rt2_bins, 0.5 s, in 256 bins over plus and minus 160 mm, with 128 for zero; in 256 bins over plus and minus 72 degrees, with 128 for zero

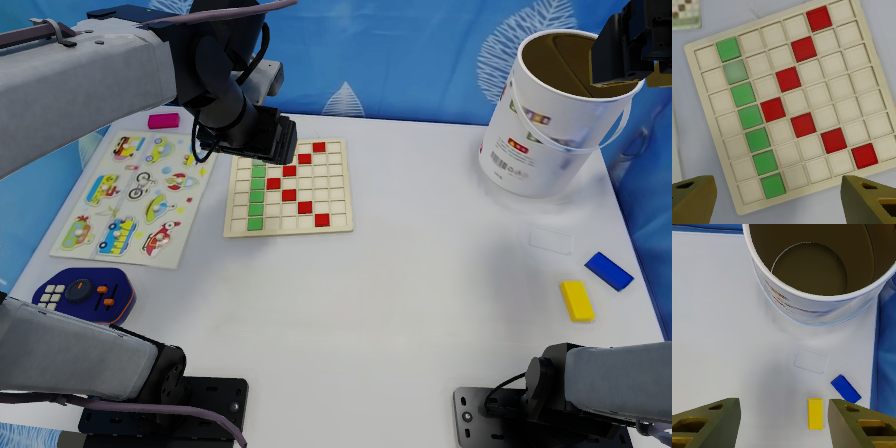R 274 -270 301, 45 1 -90, 0 -100 -1, 44. L 320 137 143, 43 -9 -90, -21 -98 0, 60. Camera -81 6 554, 55 3 -83, 4 -100 -1

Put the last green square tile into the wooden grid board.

0 128 128 128 128 128 128 133 128 129 128 128 128 128 91
